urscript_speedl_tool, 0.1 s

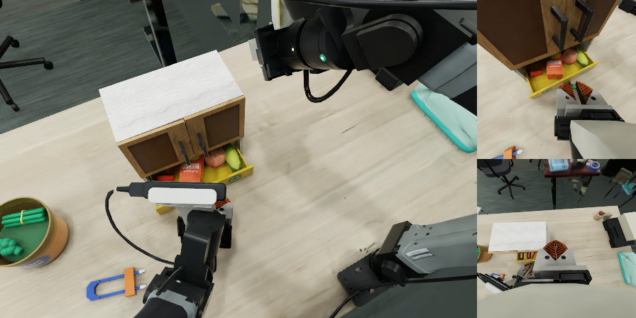R 46 333 369, -30 67 68, 92 0 40, 0. L -59 622 217, 5 59 81, 100 0 -6, 14. Camera 659, 0 89 46, 100 0 0

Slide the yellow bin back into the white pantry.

speedl(in_tool([0.000, 0.000, 0.000, 0.00, 0.00, 0.00]), a=5) # right
rq_move(255) # right
speedl(in_tool([0.040, -0.047, 0.065, 0.00, 0.00, 0.00]), a=5) # left
rq_move(255) # left
